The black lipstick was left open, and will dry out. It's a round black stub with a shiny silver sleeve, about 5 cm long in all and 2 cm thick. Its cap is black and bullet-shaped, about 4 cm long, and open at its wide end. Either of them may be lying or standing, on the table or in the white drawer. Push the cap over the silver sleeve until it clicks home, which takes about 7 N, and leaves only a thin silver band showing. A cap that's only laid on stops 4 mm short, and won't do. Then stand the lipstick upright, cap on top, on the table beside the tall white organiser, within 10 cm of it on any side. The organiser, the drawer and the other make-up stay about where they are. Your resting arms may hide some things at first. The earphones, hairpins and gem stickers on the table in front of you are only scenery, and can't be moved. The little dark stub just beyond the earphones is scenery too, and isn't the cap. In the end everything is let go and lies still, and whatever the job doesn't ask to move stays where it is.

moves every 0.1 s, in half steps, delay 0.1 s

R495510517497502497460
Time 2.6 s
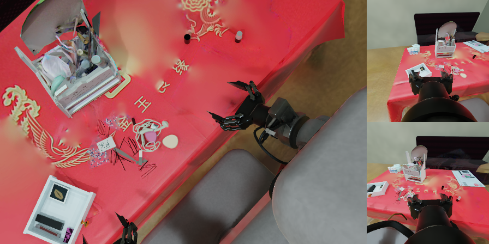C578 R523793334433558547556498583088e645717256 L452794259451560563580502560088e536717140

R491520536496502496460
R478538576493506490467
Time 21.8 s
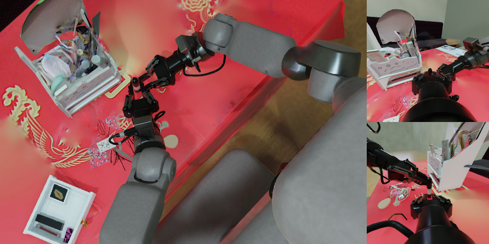C578 R467835351423553465459500591018e578739329 L468818355479547586597500524018e461741213

L501518499
L501518499
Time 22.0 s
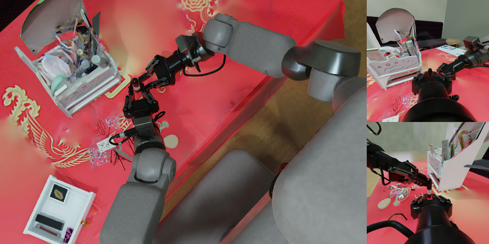C578 R467835350423553465459500591018e578739329 L468820355479547586597500524018e462741214

L501512499
L501512499
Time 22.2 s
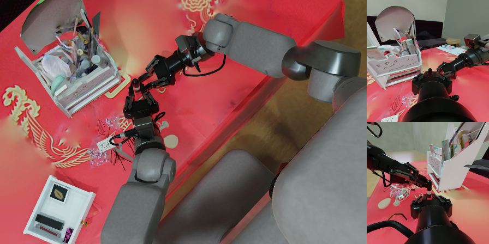C578 R467835351423553465459500591018e578739329 L468821355479547586597500524018e462741214

L501514499
L501516499
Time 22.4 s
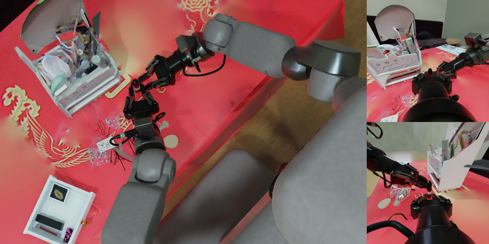C578 R467835351423553465459500591018e578739329 L468822355479547586597500524018e463742214

L501518499
L503518494
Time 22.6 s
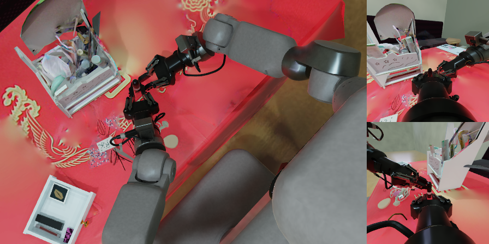C578 R467835351422553465459500591018e578739329 L468823355479547586597500524018e463742215

L504516493
L505518491
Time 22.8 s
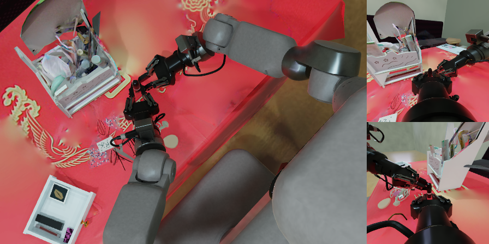C578 R467835351422553465459500591018e578739329 L468824355479546586597500524018e464742215

L505522489
L505522489
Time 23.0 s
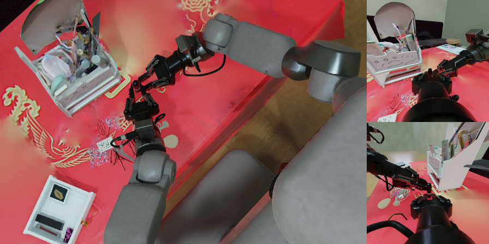C578 R467835351423553465459500591018e578739329 L468825355479546586597500524018e464742215

L505522486
L507528484
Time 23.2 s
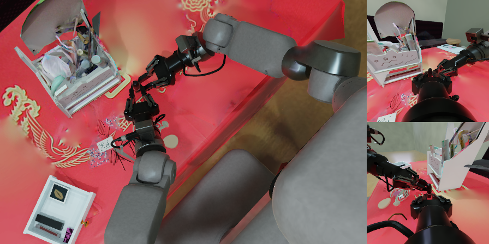C578 R467835351423553465459500591018e578739329 L468825355479545587597500524018e465743215

L507532481
L500500500500500500490
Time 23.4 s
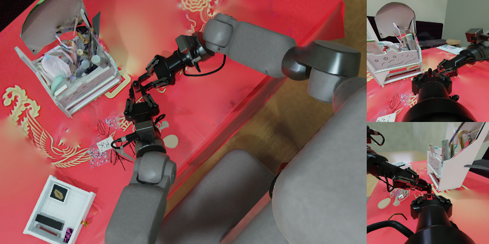C578 R467835351423553465459500591018e578739329 L468825355478544587597499524018e465743216

hold
L501504499
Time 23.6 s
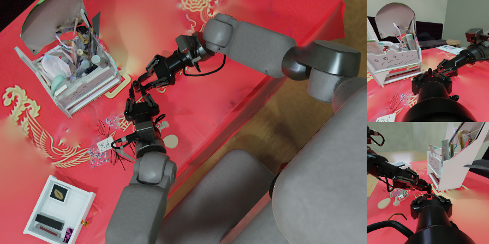C578 R467835351422553466459500591018e578739329 L468825355478544587597499524018e465743216

L500504497
L500504497
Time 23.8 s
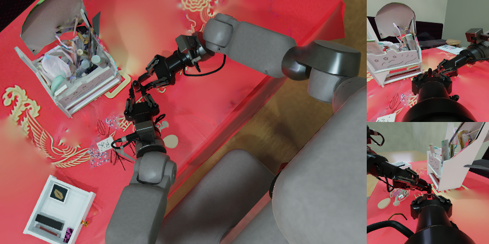C578 R467835351422553466459500591018e578739329 L468825355478544587597499524018e465743216

L500500497
L500498497
hold
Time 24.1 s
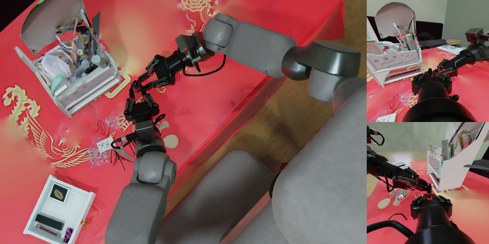C578 R467835351422553465459500591018e578739329 L468825355478544587597499524018e465743216

hold
hold
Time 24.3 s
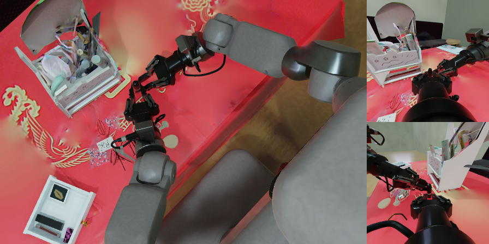C578 R467835351423553465459500591018e578739329 L468825355478545587597499524018e465743215

hold
L500500500500500500523
L500500500500500500523
L500498500500500500519
